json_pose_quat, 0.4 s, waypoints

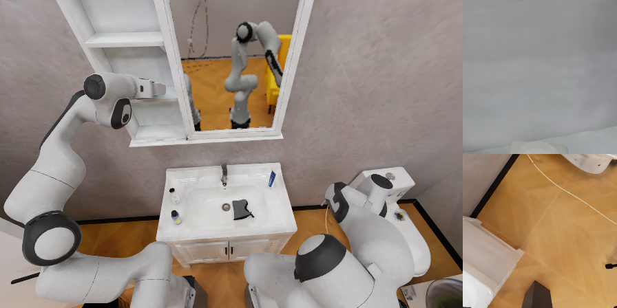R 214 -579 262, 0 0 -100, -82 -57 0, 78. L 656 260 676, 84 -21 -50, -24 -97 1, 32. Camera -122 -40 1116, 65 -4 -76, -7 -100 0
{"right": {"position": [0.214, -0.579, 0.262], "rotation": [0.001, -0.887, 0.463, -0.002], "gripper": 0.078}, "left": {"position": [0.656, 0.260, 0.676], "rotation": [0.064, 0.860, -0.102, 0.496], "gripper": 0.032}}

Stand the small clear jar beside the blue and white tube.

{"right": {"position": [0.213, -0.579, 0.261]}, "left": {"position": [0.632, 0.267, 0.686], "rotation": [0.063, 0.859, -0.105, 0.497], "gripper": 0.000}}
